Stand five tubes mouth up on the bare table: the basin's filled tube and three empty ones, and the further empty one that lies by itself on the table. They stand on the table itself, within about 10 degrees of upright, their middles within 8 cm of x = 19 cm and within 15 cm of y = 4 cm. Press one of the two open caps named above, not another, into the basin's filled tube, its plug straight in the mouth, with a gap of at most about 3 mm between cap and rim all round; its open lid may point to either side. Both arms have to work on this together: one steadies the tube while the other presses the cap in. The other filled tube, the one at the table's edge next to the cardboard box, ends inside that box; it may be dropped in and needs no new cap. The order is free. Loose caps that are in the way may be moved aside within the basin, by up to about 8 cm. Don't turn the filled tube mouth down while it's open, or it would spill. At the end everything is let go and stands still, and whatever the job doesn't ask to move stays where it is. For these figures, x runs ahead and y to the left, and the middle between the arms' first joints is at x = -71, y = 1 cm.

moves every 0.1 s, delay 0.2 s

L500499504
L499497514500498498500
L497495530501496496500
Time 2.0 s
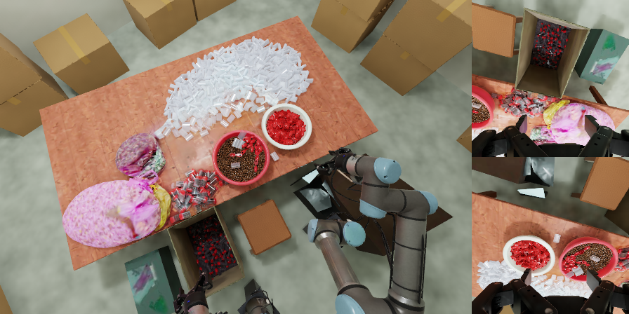C573 R595735317471588538423502436087 L456737199470588536423500436088

L496492552501493494500
L496491575501491491500
L497492598501488489500
L500497620501485487500
L505506641501483485500
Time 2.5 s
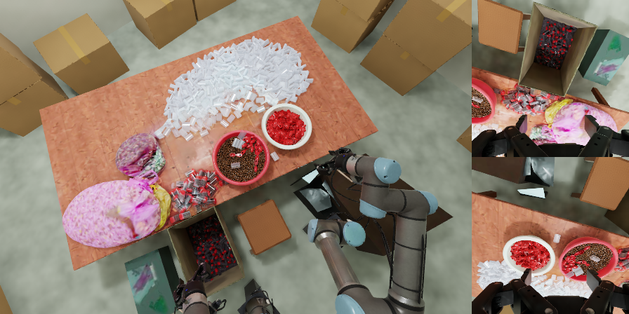C573 R595735317471588538423502436087 L455735210473590535427504432088

L505507614501486488500
L511517626500484488500
L519529638499483487500
L517526612499486490500
L526540629499484489500
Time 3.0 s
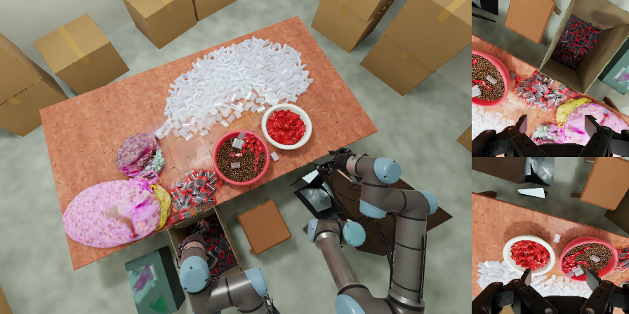C573 R595735317471588538423502436087 L456737246480593532440514422088

L521532595499488492500
L531547613498485490500
L542564628497483489500
L537555605498486491500
L547572617497483491500
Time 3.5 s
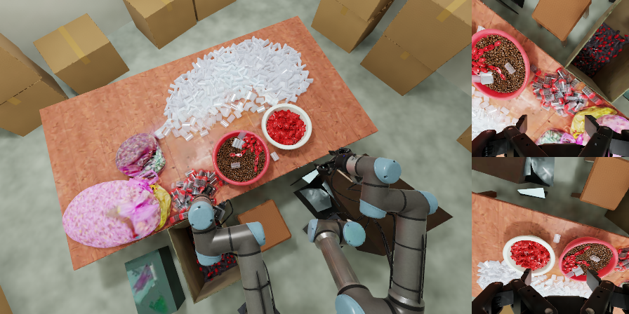C573 R595735317471588538423502436087 L463747280485595527454518413088

L537556585498488493500
L547571595497485493500
L557586600496484492500
L548572580497487494500
L556584582497486494500
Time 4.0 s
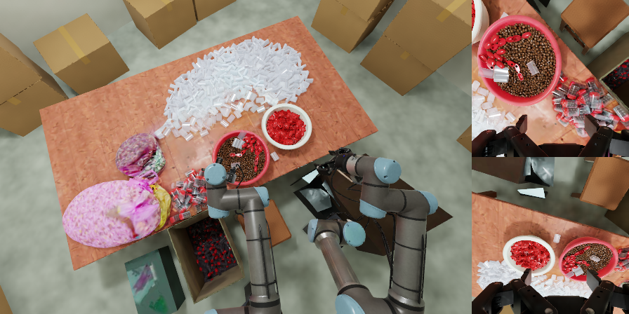C573 R595735317471588538423502436087 L476766312490597522470519406088

L559590578496485494500
L547572560497488496500
L550576557497488496500
L547572549497489496500
L544567543497490497500
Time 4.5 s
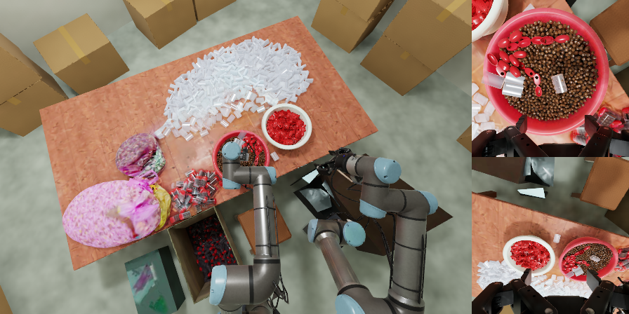C573 R595735317471588538423502436087 L492790335493598517485516402088

L536555533498492497500
L525538522499495498500
L515523513499497499500
L509512507
L505506504
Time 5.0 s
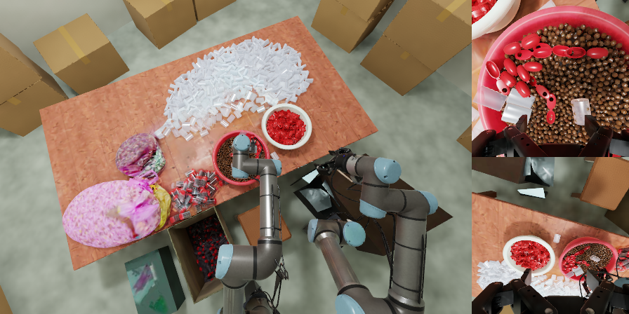C573 R595735317471588538423502436087 L503809347494599514495514401088

L503503502
L502502501
hold
hold
hold
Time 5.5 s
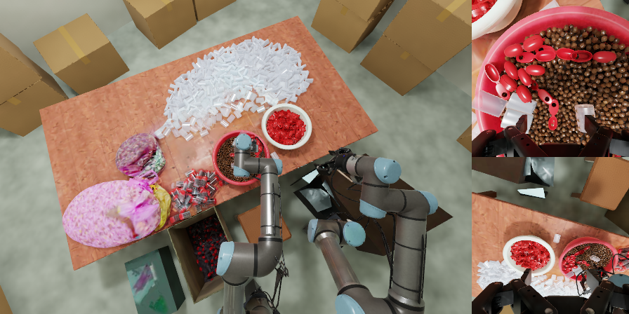C573 R595735317471588538423502436087 L505810348494599514496513401088

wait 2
R500500500500500500460 L499504501501501500460
R500500500500500500460 L498509501501501500460
R500500500500500500460 L498512502501501500460
L497514502
R500500500500500500467 L497515502501502500460
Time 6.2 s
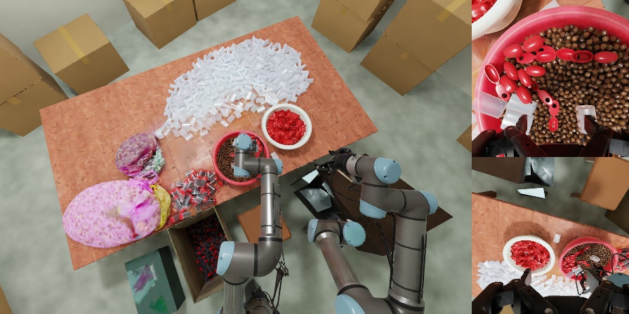C573 R595735317471588538423502436083 L505811348494599514496514401080

R500500500500500500483 L496515502501502500473
L497514502500502499482
L497513501500501499482
L497512501
L497511501500501500500
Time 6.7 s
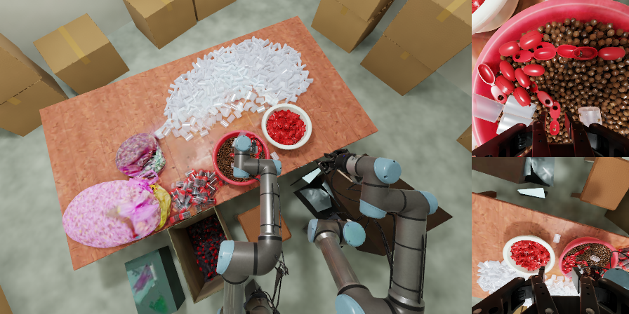C573 R595735317471588538423502436046 L504815349495599515494515401032

L498510501
L498509501
L498508501
L498507501
L498507501
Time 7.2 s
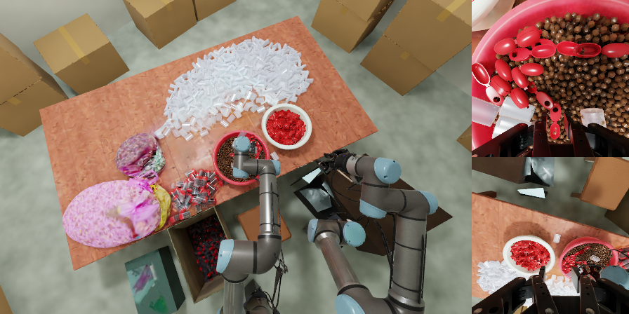C573 R595735317471588538423502436045 L504818349495599515493515401030

L499506500
L499506500
L499506500
L499506500
L499505500
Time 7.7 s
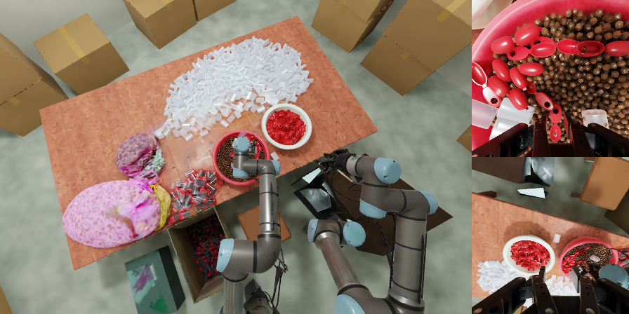C573 R595735317471588538423502436045 L504820350495599515493515401030

L499505500
L500505500
L500505500
L500505500
L500505500
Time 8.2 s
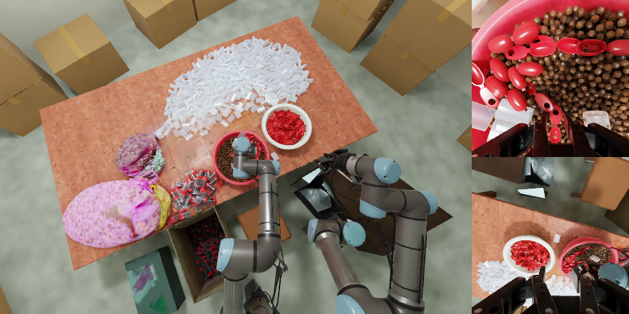C573 R595735317471588538423502436045 L504821350495599515493515401030

L500505500
L500504500
L500503500
L500502500
hold
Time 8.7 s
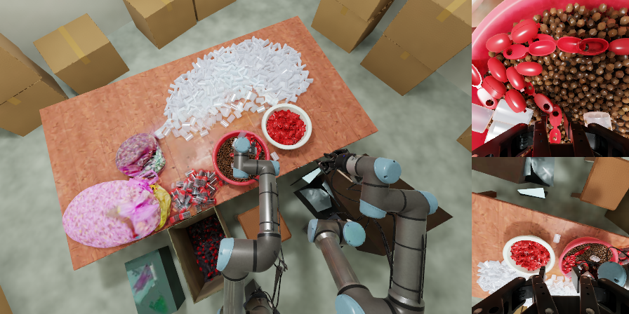C573 R595735317471588538423502436045 L504822350495599515493515401030

hold
L500501500501501500470
L500501500501501500470
L500500500501501500470
hold
L501497500500500500483
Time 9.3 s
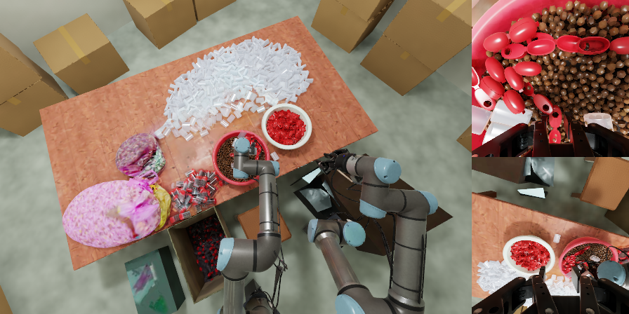C573 R595735317471588538423502436045 L504823350495599515493515401023

L500497500500500500483
L500497500500500500483
L500497500
L500497501
hold
hold
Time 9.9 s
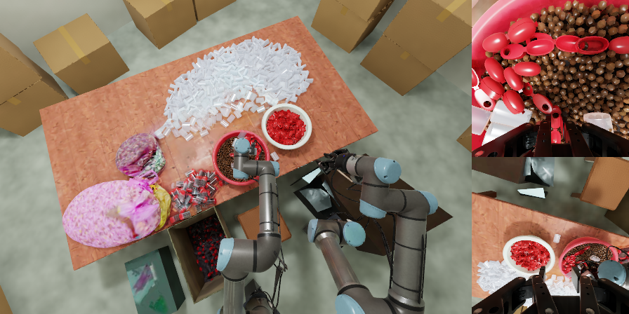C573 R595735317471588538423502436045 L504823350495599516492515401017

hold
hold
hold
L500502500
L500502500
L500502500
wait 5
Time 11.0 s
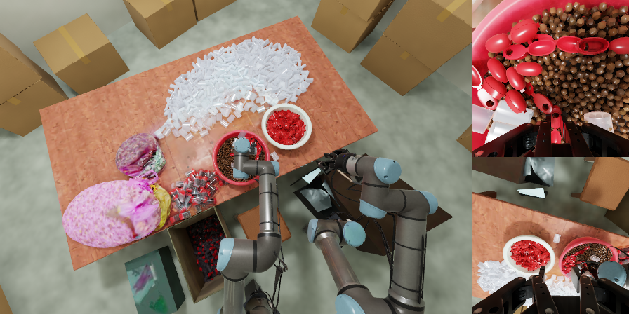C573 R595735317471588538423502436045 L504823350495599516492515401017

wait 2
L496493499
L492486498
L486467495500502501490
L480447493501504502490
L473431486502510505490
L468422480503515507490
L473437482503514506490
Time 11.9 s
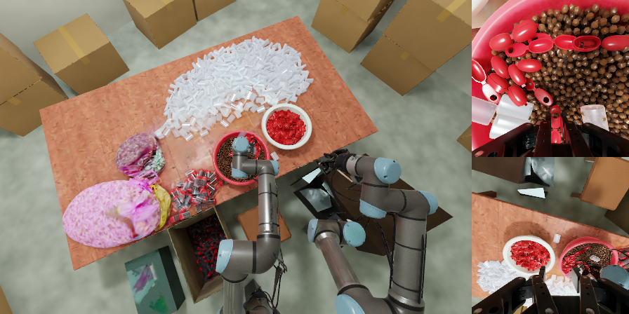C573 R595735317471588538423502436045 L502817349495599515490515402017

L470436477503517508490
L467434474503520510490
L463427470503523511490
L470441475503518509490
L468438474503520510490
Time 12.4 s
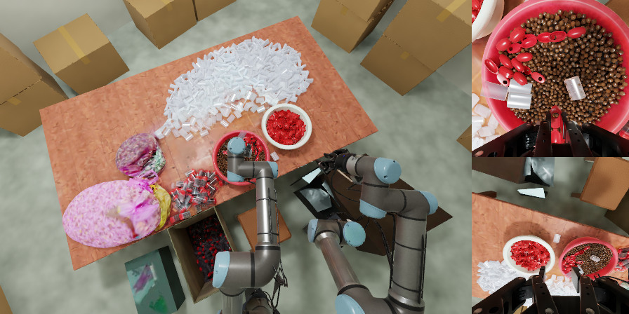C573 R595735317471588538423502436045 L493798343490598520473517405017

L467435472503521510490
L464428469504523512490
L470441475503518509490
L469438473503520510490
L467435472504521510490
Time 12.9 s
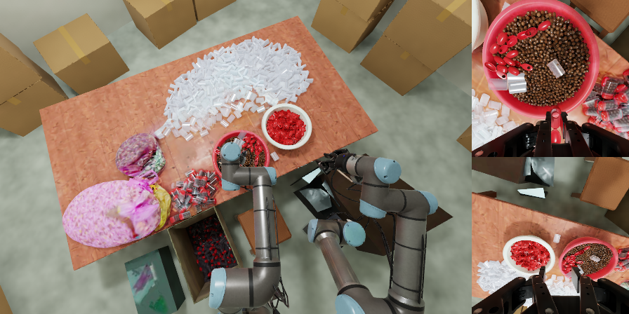C573 R595735317471588538423502436045 L483776335485595526449515415017

L473448478503517508490
L480461483502512506490
L488476490501507504490
L493486494501503502490
L496492496
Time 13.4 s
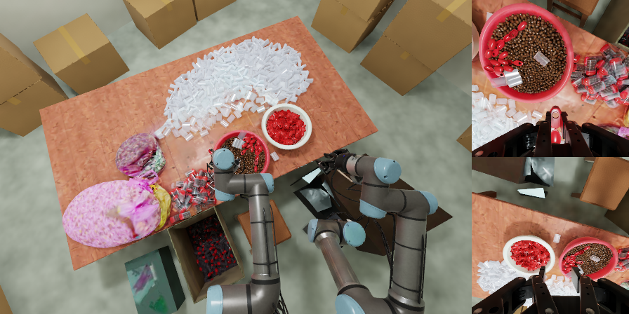C573 R595735317471588538423502436045 L476763329482593532435513425017

L497495498
L498497498
L499498499
hold
hold
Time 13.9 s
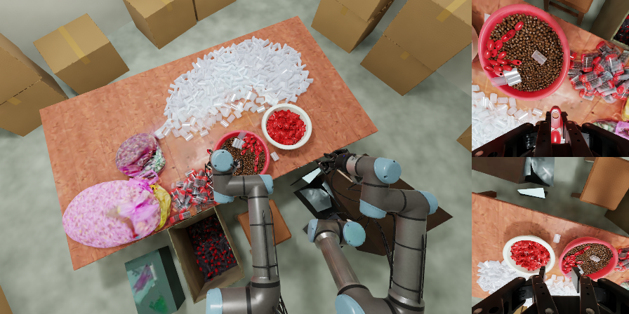C573 R595735317471588538423502436045 L474760328482593532433513427017

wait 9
L491505500
L465515498500502502490
L428529493500505503490
L385546483499507505490
L398541484499507505490
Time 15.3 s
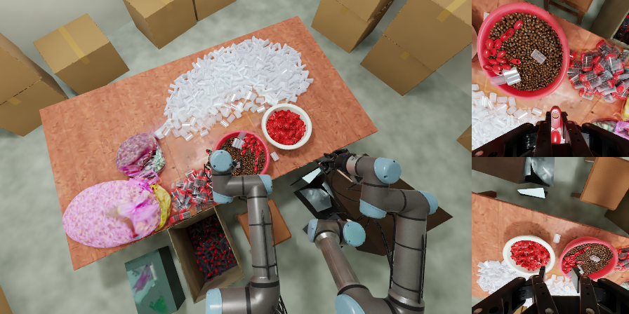C573 R595735317471588538423502436045 L472761328482593533433513427017

L372551472499508506490
L403539476500506505490
L380548462500508506490
L408537469500506505490
L388546455499507506490
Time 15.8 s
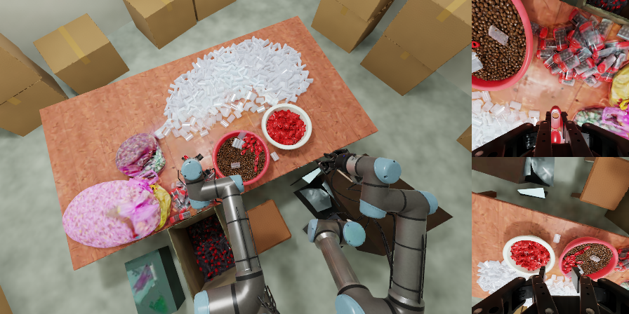C573 R595735317471588538423502436045 L440774323479592534427509432017

L379550444499508507490
L402541452499506506490
L405540448499506506490
L426531457499505505490
L448522468500503504490
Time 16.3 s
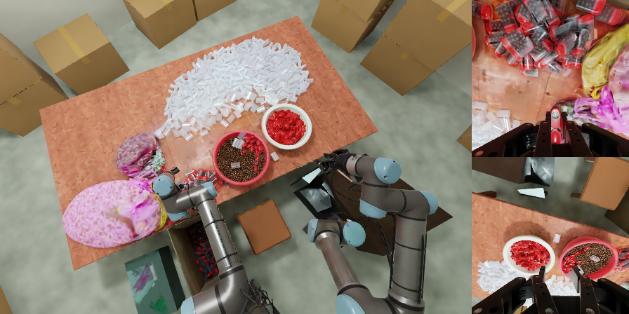C573 R595735317471588538423502436045 L407787311476591535422504437017

L467514479500502502490
L482508488
L491504493
L495502496
L497501498
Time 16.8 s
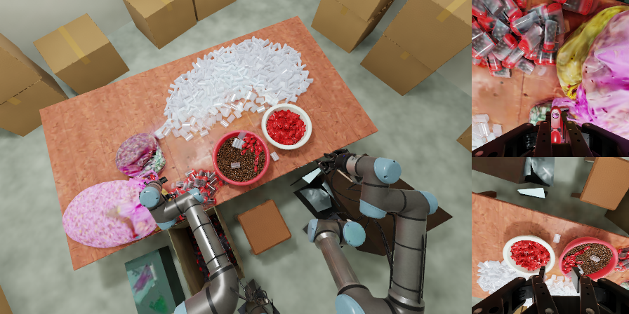C573 R595735317471588538423502436045 L393794302474590535420501440017

L498500498
L499500499
hold
hold
R500500501
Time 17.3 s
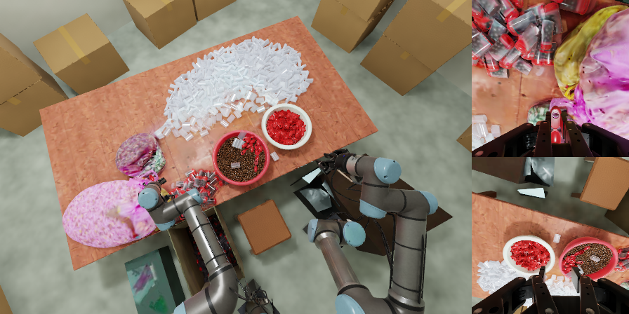C573 R595735317471588538423502436045 L391794301474590535420501440017

R498499504498499499500
R496498508496497498500
R492497514494495496500
R488497520491492494500
R483498527488489491500
R476500533486487489500
R469505540484485487500
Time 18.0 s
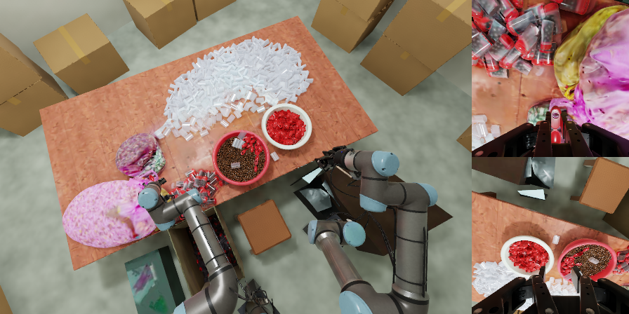C573 R593734321472591532427501432045 L391794301474590535420501440017

R460511545483482485500
R450519549482480483500
R440528551482478480500
R429538551482476478500
R418549549482474476500
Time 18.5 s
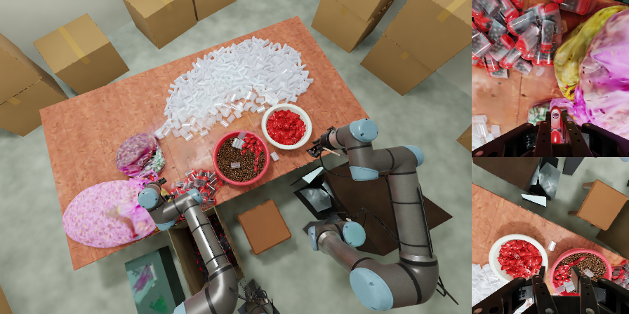C573 R584736332481597513438498422045 L392794301474590535420501440017

R408560544483473475500
R399571537484471474500
R420559525488478480500
R416566517489477479500
R413574508490476478500
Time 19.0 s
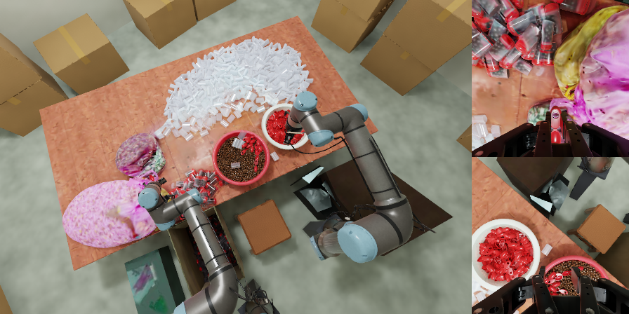C573 R560751347504600493460495409045 L392794301474590535420501440017

R405586501491474476500
R424571498493479481500
R422577490493478481500
R422582483494477481500
R420589475494476480500
